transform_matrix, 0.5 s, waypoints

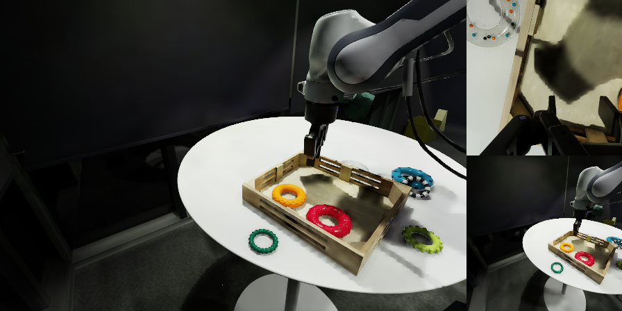R 655 95 77, 1 0 -100, -45 89 -1, 50. Camera 279 551 396, 77 -42 -48, -49 -87 -4
matrix: -0.894 -0.448 0.014 0.655 -0.448 0.894 -0.002 0.095 -0.012 -0.008 -1.000 0.077; gripper: 0.050

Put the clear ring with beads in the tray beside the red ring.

matrix: -0.819 -0.574 0.001 0.641 -0.574 0.819 0.005 -0.073 -0.004 0.004 -1.000 0.078
